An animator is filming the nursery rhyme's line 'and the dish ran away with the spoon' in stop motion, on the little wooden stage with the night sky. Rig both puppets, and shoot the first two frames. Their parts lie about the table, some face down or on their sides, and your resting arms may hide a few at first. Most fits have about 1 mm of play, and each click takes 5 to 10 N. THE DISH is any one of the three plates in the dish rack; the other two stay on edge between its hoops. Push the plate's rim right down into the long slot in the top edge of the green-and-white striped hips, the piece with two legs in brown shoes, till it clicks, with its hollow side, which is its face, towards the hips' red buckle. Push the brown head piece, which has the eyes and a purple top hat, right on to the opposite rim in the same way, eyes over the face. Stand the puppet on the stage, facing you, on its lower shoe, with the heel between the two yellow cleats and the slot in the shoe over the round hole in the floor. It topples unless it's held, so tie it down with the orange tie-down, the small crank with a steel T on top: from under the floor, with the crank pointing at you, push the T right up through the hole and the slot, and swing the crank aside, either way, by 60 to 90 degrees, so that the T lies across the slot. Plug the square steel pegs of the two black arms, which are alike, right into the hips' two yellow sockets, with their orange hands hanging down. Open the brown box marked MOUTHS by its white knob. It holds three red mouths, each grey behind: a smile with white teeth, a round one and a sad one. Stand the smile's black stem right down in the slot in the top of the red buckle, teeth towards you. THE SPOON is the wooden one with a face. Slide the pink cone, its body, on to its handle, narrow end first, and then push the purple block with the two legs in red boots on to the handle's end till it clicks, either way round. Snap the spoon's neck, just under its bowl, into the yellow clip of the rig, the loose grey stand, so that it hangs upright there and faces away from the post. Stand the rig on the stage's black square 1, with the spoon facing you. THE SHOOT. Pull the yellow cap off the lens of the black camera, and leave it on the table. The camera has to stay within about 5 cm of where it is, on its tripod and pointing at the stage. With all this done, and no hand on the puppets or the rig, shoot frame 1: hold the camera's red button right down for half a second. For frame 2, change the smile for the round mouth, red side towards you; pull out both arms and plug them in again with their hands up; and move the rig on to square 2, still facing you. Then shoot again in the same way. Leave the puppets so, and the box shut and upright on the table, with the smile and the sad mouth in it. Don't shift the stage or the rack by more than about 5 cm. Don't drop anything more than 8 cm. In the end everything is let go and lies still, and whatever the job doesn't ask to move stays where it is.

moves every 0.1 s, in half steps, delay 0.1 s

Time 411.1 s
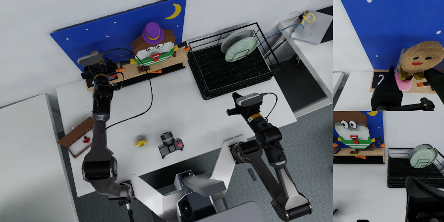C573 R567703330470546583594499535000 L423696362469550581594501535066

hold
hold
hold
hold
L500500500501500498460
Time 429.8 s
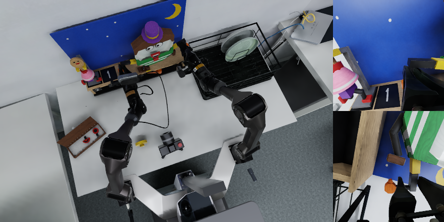C573 R512714396448506585474404491035 L443714368461495592587530539011

R491474497507498505500
R491476495507498505500
R492478497505498504500
R494480498505500504500
R505484485
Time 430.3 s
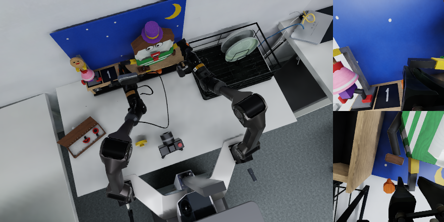C573 R512713396448505585475404490035 L443714368461495592587530539011

R514488473504498501500
R519494469
R514504477
R511510481
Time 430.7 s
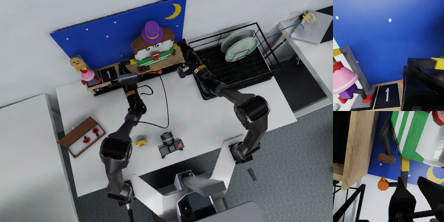C573 R512709392448501585477403488035 L443714368461495592587530539011

R511510481
R512510479
R512510479
R511510481
